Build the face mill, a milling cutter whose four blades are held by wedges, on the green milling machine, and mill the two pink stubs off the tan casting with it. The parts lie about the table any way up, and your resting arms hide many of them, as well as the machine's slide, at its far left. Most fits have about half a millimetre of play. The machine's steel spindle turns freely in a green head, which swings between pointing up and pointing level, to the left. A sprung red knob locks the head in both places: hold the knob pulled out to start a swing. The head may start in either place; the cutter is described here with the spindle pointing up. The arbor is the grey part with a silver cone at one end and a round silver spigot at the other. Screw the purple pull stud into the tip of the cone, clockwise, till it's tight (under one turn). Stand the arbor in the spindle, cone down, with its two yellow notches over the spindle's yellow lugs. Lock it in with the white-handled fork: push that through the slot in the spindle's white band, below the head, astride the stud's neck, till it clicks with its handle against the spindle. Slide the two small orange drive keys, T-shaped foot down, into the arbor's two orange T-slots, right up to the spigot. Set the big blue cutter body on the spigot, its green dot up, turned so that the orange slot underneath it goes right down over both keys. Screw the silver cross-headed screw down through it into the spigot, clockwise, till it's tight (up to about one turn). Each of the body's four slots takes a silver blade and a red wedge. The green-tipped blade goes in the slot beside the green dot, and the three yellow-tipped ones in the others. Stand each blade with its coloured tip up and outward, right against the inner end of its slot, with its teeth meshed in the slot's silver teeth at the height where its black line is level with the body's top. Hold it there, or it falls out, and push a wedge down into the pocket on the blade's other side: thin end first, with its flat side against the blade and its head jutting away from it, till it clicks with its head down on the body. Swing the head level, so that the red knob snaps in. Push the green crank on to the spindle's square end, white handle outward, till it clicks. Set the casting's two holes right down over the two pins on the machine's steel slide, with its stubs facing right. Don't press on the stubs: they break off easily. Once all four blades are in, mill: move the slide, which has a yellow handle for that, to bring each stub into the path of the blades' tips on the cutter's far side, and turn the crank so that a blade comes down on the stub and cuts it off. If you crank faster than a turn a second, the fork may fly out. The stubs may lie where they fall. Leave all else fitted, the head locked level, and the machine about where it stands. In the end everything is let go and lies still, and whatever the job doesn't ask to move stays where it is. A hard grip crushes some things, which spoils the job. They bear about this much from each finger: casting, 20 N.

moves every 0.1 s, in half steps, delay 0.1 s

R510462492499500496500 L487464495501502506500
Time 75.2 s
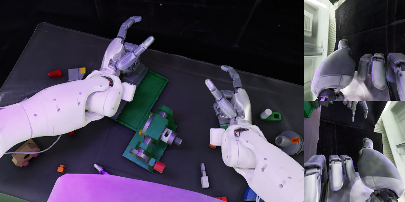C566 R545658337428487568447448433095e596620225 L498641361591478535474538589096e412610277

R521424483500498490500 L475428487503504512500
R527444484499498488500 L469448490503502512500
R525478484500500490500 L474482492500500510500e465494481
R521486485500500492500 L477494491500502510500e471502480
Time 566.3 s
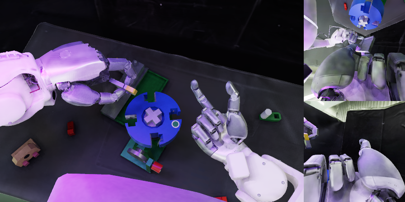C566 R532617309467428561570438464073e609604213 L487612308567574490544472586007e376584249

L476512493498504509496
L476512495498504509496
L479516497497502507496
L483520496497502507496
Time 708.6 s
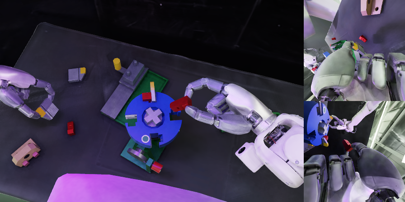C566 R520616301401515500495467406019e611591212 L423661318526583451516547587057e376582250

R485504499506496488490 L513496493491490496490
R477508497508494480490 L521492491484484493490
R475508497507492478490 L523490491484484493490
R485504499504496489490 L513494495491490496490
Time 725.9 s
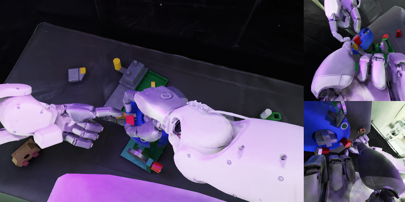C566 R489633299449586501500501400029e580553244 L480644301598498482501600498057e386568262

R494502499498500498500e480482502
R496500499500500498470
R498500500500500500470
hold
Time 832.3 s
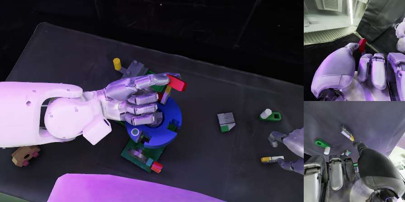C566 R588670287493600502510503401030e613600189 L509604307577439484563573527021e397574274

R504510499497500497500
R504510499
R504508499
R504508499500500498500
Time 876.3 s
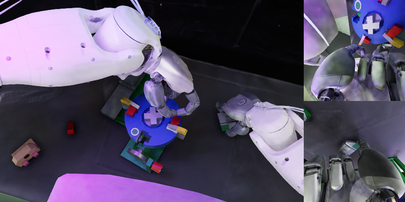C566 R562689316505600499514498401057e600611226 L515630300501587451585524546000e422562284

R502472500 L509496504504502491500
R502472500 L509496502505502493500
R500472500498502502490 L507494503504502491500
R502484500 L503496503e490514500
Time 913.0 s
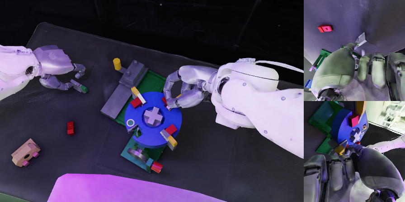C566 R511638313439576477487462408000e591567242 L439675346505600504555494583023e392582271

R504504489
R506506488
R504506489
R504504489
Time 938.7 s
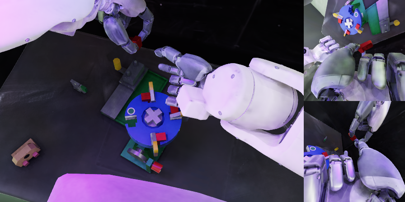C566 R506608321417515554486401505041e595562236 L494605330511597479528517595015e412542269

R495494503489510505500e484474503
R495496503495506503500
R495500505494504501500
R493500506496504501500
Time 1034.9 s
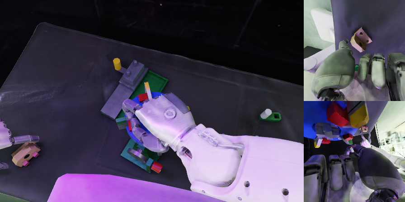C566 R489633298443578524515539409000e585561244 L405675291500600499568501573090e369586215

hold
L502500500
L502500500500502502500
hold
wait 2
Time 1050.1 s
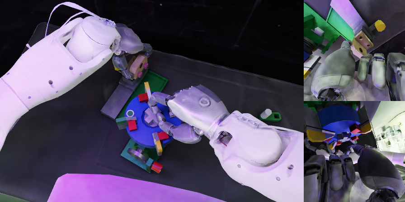C566 R503632300435575514515531406000e597565235 L488663353499600497549503587070e415607279

L500504500e499490504
L500506500e498492502
L500506500
L500508500
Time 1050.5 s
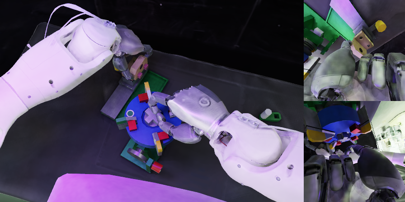C566 R503632300435575514515531406000e597565235 L488664353499600497549503587070e415607279

L500504500
L500504500
L500508500
L500508500
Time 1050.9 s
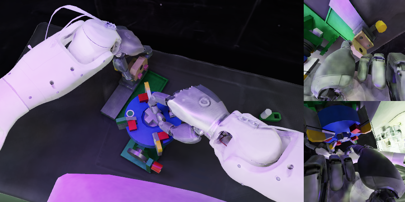C566 R503632300435575514515531406000e597565235 L488665353499600497549503587070e415607279

L500508500
L500504500
L498502500
hold
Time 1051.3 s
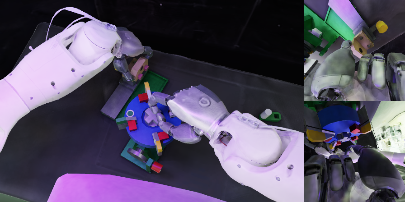C566 R503632300435575514515531406000e597565235 L488666353499600497549503587070e415608279

hold
hold
L498502500500500500517
L498502500500500500517
L500500500500500500507
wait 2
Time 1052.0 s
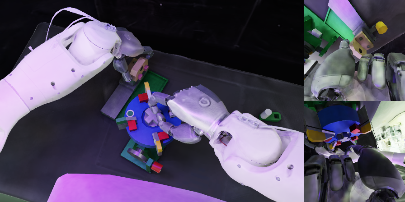C566 R503632300435575514515531406000e597565235 L488667353499600497549503587083e415607279

hold
L502464502
L502430502
L500452502
L498490500
hold
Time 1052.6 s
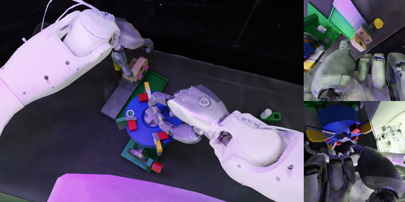C566 R503632300435575514515531406000e597565235 L488658353498600497549503587083e414605280

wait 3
R504494501497502503500 L502492491500502498500
R507490503493504506500 L503482485497502497500
R509488502494504508500 L502480483497502497500
R509488502495504507500 L504480483497502497500
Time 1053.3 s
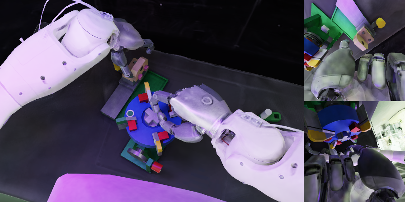C566 R504631300433573513513528405000e598565234 L489655351500600496550503586083e412604279

R509488502495504505500 L502480483497502497500
R509486502493504506500 L502480483499502496500
R509486504494506508500 L502480481499502496500
R507488503495506507500 L502480483497502497500
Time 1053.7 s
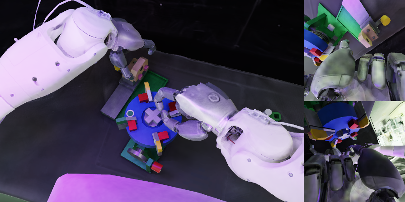C566 R506628301430571512508524403000e600566231 L490651347503600494552503585083e409603278

R506490501495504505538 L502482483497502497494
R508492500493504504538 L502480481497502497494
R508494500493504504521 L502482481497502497488
R508494498493504506500 L502482483499502496488
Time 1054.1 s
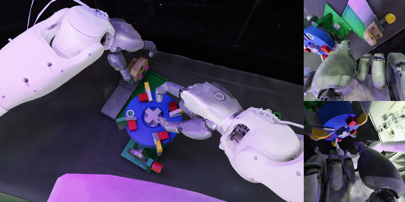C566 R508626301428568511504519402035e601566229 L490647343506599492554504584076e407603277

R508492498493504506500 L502482483497502497489
R508492500493504504500 L502480483497502497494
R508492500493504504500 L504480481499504496500e487484499
R508492498493504504500 L502482481497502497500e487482499
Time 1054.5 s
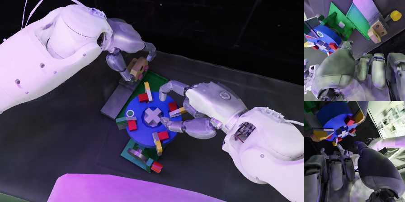C566 R509625301426566509500513401036e602567227 L491643338509599490556503583061e405602276

R507496496493502504500 L502480483497502497500
R507500496493502504500 L504484481
R507500496492504502500 L503484479499504496500
R507500494492504502500 L501484479497504497500
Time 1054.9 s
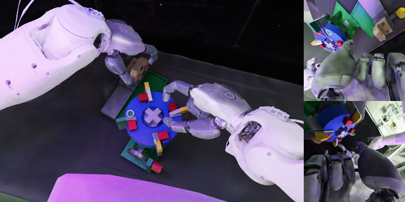C566 R511624300424565507498508400036e604567225 L492639334511599488558503581061e402600276

R507500494490504502500 L503484479497504497500
R507502494490502502500 L504484481
R507502494492502502500 L504484481497502497500
R507500496492504502500 L503484479497504497500e489484496
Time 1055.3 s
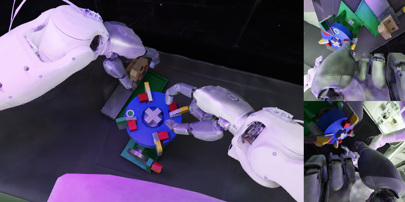C566 R512625299423564504496501400036e605567224 L493636329513598486560503580061e400599275

R507502494492504502500 L503488477497504497500e487482497
R506504492490502502500 L503488479499504496500
R506504492490502502500 L505492476499504496500
R507504494492502502500 L505492476497504497500
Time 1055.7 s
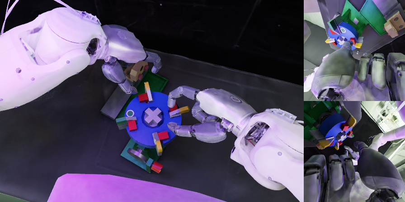C566 R513625297422563501494494400036e605567222 L494633324516597484563503577061e398597274

R507506494490502500500 L505492476497504497500
R508504492490502500500 L505490474499504496500
R508504492492504500500 L505490476500504498500
R506506492492504502500 L505492478498504498500e491486498
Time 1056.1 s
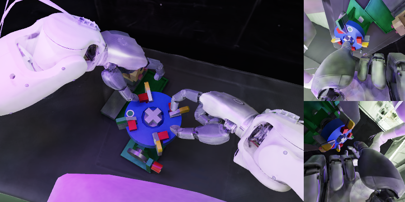C566 R515626296422563498492487401036e606567221 L495631319518597481566502575061e396597272

R506506492490502502500 L505498476497504497500e491488496
R506506492490502500500 L505500476499504496500
R506506492490502500500 L505504476500504498500
R506506490488502501500e506510490 L507504476498504498500
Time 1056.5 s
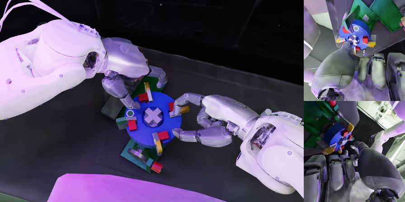C566 R516628294421562495490479403036e607568219 L496631313519596479569502573061e395596271

R508506492490502500500e506510490 L507504476497504497500
R508506492490504502500 L506504474499504496500
R506506490490504500500 L506506474500504498500
R509510486484504502500 L503504487
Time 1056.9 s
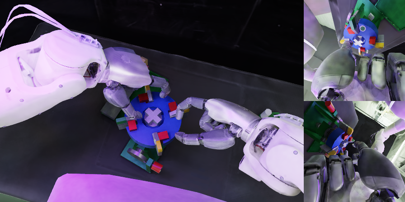C566 R518629292421560491489471405036e608569218 L498632307520595477571502570061e394596270

R515512482478504503500
R516514482478504501500
R510510488486504501500
R510510488486504501500
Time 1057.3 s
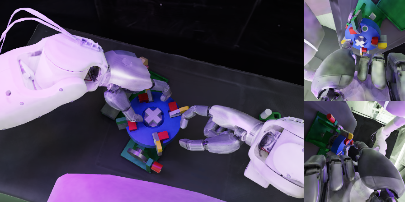C566 R520632289420558485487458410036e609569216 L498632306520595477572502570061e394596270

R513512483480504500500
R514512480478504501500
R511510487484504502500
R510512488484504502500
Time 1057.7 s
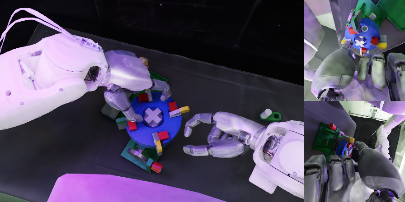C566 R523634285419554479485445418036e609570215 L498632306520595477571502570061e394596270

R511518483480504502500
R511520483478504501500
R508514488484504500500
R503516493488502501500
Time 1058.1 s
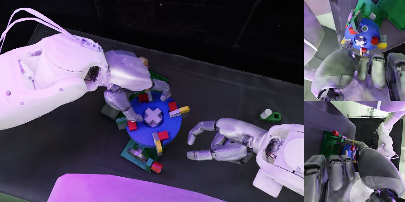C566 R525637282417550474483434427036e609570215 L498632306520595477571502570061e394596270

R499524494484502500500 Le498490502
R498526492483502498500 Le498488502
R498526490484502500500
R499520494488502501500
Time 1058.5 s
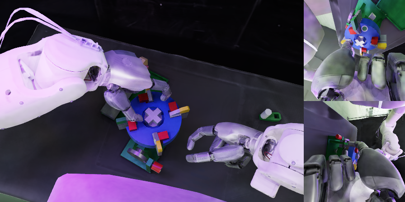C566 R525642281417547470481426436036e608570218 L498632307520595477571501570061e394595270

R493520497491500498500
R490524500491500498500
R488526503491500498500
R488526503491500498500
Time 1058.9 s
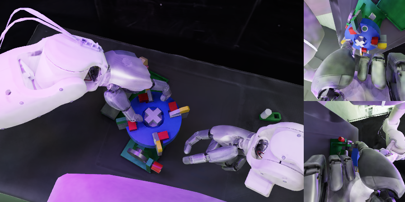C566 R523647280417545467481421442036e606571222 L498632306520595477571502570061e394595270

R490526502491500498500
R490524502491500498500
R488524503493500497500
R488524501493500497500
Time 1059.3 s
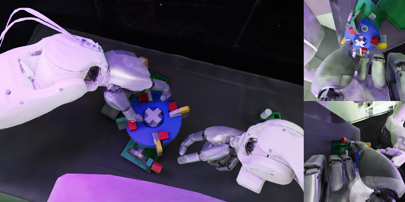C566 R521653281418544464479418447036e604572228 L498632306520595477571502570061e394595270

R492516502
R492514502496500499500
R490516500e484494520
R489516498498500498500e484492520
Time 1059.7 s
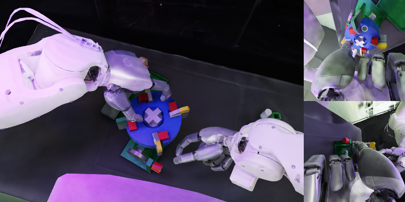C566 R519656281418543462479416450036e601573232 L498632306520595477571502570061e394595270

R490512500498500498500
R492512500
R492510500498500500500
R492510500496500499500
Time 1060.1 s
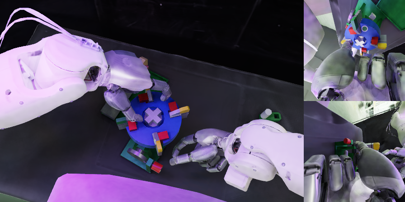C566 R517659281418543461478415451036e599573235 L498632306520595477571502570061e394595270

R494510499
R494508501
R494506501
R494506501498500500500
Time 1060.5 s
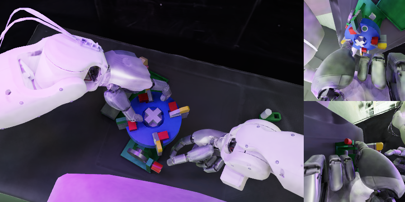C566 R515661281419543461478415453036e598574237 L498632306520595477571502570061e394595270

R496506501e490494510
R496506499e490492510
R496504501
R496504501498500498500
